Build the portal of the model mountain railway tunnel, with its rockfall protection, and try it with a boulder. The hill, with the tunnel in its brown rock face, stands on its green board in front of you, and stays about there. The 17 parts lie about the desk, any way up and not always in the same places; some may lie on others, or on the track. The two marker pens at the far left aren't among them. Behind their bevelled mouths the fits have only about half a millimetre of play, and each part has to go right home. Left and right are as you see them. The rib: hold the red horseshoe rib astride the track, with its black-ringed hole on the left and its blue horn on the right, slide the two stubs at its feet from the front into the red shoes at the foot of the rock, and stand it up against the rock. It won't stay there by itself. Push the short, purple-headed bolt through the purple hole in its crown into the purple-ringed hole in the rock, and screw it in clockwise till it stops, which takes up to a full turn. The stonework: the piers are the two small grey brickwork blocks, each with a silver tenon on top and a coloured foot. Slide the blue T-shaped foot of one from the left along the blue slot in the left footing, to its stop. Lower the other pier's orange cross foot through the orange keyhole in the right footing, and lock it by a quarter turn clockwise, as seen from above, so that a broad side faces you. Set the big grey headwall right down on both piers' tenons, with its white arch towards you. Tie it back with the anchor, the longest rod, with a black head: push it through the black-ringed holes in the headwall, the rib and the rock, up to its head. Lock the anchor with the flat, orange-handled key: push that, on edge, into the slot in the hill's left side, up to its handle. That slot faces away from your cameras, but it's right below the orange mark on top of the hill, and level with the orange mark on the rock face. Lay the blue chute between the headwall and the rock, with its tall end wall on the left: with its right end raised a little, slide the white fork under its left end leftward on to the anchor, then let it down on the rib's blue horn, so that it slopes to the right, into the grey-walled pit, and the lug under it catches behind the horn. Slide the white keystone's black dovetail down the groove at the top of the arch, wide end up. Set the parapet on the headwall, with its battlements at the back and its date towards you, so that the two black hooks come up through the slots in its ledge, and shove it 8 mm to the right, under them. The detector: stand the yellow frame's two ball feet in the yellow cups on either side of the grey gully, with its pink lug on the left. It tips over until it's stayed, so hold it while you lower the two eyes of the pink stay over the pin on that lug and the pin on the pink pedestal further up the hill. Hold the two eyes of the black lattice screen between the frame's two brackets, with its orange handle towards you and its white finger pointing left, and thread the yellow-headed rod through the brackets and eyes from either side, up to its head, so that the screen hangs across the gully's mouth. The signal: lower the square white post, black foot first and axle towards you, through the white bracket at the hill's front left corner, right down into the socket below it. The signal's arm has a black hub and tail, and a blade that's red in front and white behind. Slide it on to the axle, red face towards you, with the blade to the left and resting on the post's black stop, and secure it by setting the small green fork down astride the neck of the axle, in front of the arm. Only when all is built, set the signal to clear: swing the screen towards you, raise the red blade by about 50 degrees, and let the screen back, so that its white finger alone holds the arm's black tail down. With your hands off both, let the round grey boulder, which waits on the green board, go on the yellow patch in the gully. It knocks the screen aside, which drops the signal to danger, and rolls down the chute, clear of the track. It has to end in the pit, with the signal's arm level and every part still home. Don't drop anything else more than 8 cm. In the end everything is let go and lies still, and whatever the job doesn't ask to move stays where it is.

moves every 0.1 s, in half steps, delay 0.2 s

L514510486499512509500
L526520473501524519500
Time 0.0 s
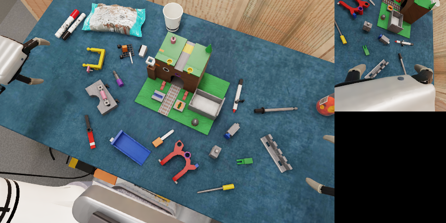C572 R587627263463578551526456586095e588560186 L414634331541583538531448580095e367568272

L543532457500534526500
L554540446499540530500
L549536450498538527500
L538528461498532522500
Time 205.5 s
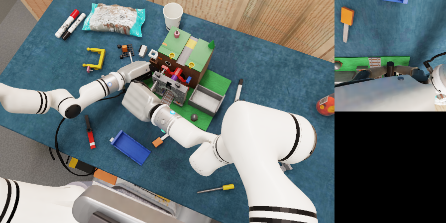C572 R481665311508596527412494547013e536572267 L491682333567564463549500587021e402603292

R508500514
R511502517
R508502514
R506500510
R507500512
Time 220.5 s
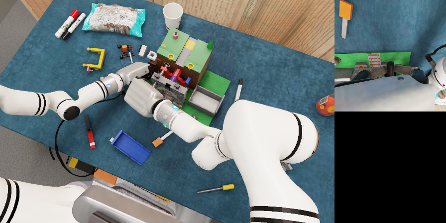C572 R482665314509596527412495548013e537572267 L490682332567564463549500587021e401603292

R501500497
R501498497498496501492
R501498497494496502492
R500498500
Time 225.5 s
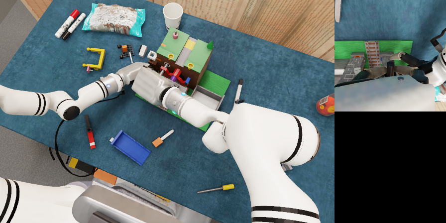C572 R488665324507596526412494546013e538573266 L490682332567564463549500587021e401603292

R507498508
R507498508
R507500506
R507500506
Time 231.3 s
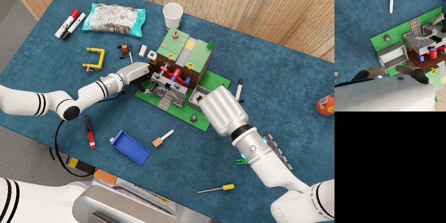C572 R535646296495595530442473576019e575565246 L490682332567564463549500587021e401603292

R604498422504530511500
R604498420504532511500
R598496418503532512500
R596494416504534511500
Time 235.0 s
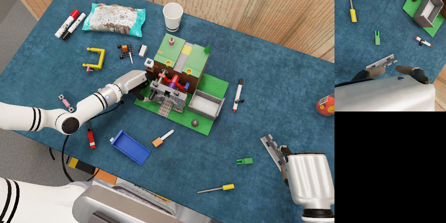C572 R574644264495593537487462592019e589573212 L489682325570564468542500591027e396606285

hold
L496480501
L491458504
L465454510
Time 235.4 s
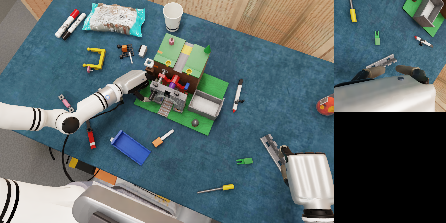C572 R574644264495593537487462592019e589573212 L489680325569564467542500591027e395604285

L444460511
L411464514
L389466512
L376470513504500505500
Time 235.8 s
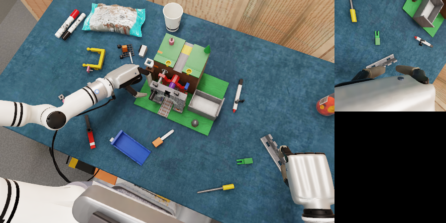C572 R574644264495593537487462592019e589573212 L480671327571562467541501591027e386596285

L378468512504502505500
L378466512504502505500
L376466513507500506500
L382458511506500504500
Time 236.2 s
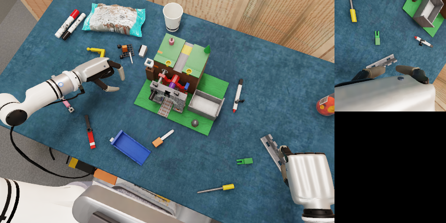C572 R574644264495593537487462592019e589573212 L455664329571563468541501591027e376582283

L385450509506500504500
L479456502507500506500
L570468491506500509500
L621480484
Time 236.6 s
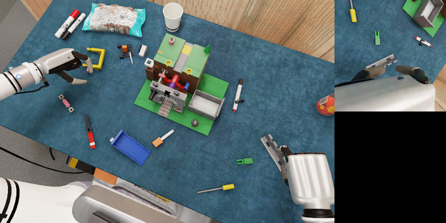C572 R574644264495593537487462592019e589573212 L437656331568568472540498592027e372572281

L617496490496496501500
L623502485
L627500484494498496500
L623506485495500498500
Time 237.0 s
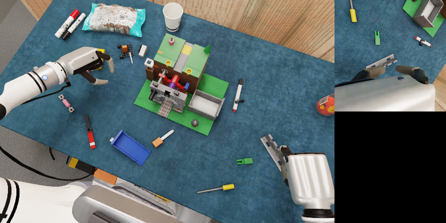C572 R574644264495593537487462592019e589573212 L462654328565571473541498591027e375575284

L626506486
L604508486496500500500
L582510484
L543506494
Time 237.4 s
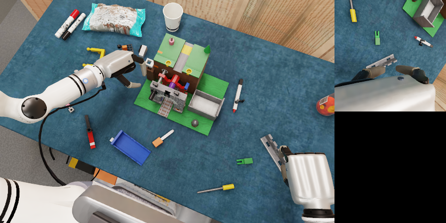C572 R574644264495593537487462592019e589573212 L485655326565571471542499591028e385585292

L514504497
L497502503
hold
hold
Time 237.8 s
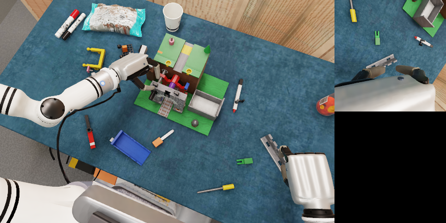C572 R574644264495593537487462592019e589573212 L491656325565570470541500591028e392588296

L506510498
L513518495501500502500
L512514493
L510510494
L507510497
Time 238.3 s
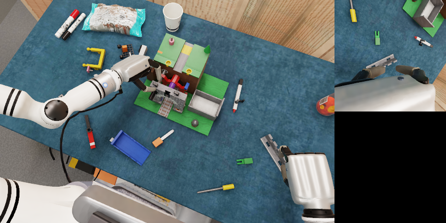C572 R574644264495593537487462592019e589573212 L493658324564571470542500591028e393590296

L511510496
L509508496
L504506494
L501504493
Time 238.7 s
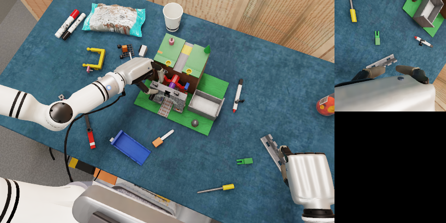C572 R574644264495593537487462592019e589573212 L494660324564571471541500591028e395592295

L499502492
L496502491
L497500493
hold
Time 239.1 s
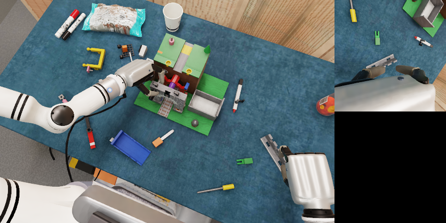C572 R574644264495593537487462592019e589573212 L494661322564571471542500591028e395593295

hold
hold
L496492506
L491484514
L474472521505502502500
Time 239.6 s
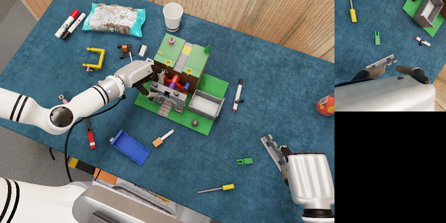C572 R574644264495593537487462592019e589573212 L494660322564571470542500591028e394592295

L465462520509506505500
L460462514524516512500
L461466505538524515500
L468482489543530517500
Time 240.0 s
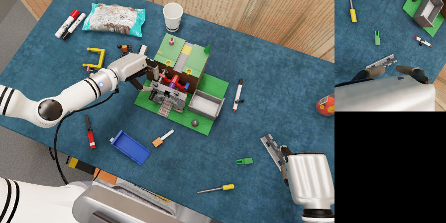C572 R574644264495593537487462592019e589573212 L488654325560576473547494588028e390586295

L475492480543530517500
L483498473543532517500
L486502471543532517500
L491506467543532515500
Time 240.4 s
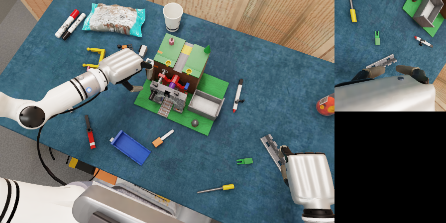C572 R574644264495593537487462592019e589573212 L483651321545588488566476571028e385582293

L494510464542534513500
L496514458542534513500
L499516455542536513500
L502518452539536512500
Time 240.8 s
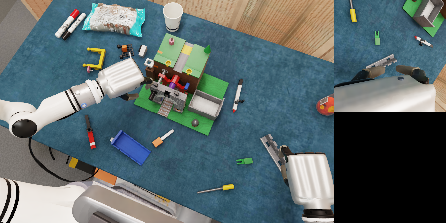C572 R574644264495593537487462592019e589573212 L481653314534594507584466543028e384582292

L502518452541538512500
L504522447539540510500
L504524447538540509500
L506528444538540509500
